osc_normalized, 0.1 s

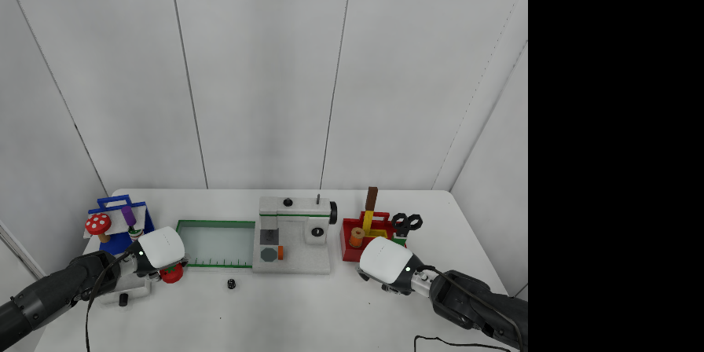R 412 -252 119, 0 0 -100, 59 81 0, 30, tips -60 126 174, -54 180 166, -41 122 106, -59 127 97, -85 124 93. L 463 251 88, 21 14 -97, 57 -82 1, 57, tips -5 114 188, -5 191 182, 5 124 115, 24 130 113, 45 130 116. Camera 9 5 828, 74 1 -67, 0 -100 -1

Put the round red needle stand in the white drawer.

[0.000, 0.000, 0.000, 0.000, 0.000, 0.000, 0.26, 0.000, 0.000, 0.000, 0.000, 0.000, 0.000, 0.000, 0.000, 0.000, 0.000, 0.000, 0.000, 0.000, 0.000, 0.000, 0.009, 0.095, 0.005, -0.001, -0.004, 0.016, 0.79, 0.000, 0.000, 0.000, 0.000, 0.000, 0.000, 0.000, 0.000, 0.000, 0.000, 0.000, 0.000, 0.000, 0.000, 0.000]
